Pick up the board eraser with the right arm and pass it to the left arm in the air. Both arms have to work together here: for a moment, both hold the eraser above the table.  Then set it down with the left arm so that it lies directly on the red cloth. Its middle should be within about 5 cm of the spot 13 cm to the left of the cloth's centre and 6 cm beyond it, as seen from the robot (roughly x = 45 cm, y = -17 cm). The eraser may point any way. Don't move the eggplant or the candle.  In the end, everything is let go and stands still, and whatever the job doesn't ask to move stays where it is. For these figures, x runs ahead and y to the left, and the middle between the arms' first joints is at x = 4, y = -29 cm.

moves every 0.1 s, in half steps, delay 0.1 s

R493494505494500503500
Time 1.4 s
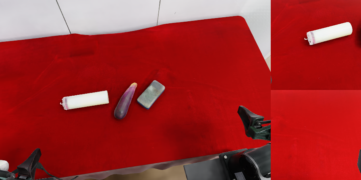C564 R576616296483557580598508515100 L430617271512559580599496488100

R486488510487502508500
R472478524474504515500
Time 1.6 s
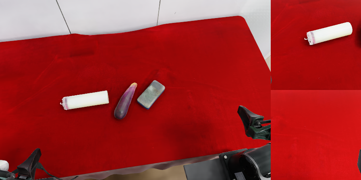C564 R575616296483558579598509515100 L430617271512559580599496488100

R459472535463508519500
R449472545458510522500
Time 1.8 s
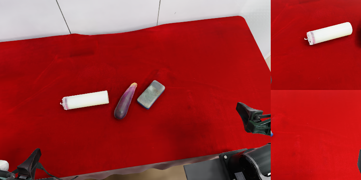C564 R573614298481564575598514513100 L430617271512559580599496488100

R444476553458512522500
R439486558459514521500
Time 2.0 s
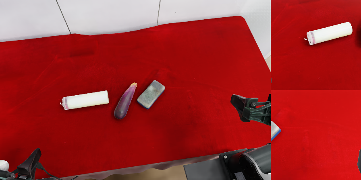C564 R570612300480570568598519510100 L430617271512559580599496488100

R437492564459516517500
R455494546472512510500
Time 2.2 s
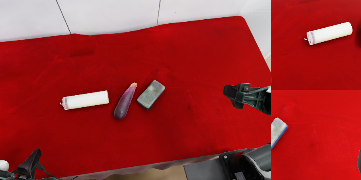C564 R565611304477577559597526504100 L430617271512559580599496488100

R459502549477514507500
R450508552473514508500
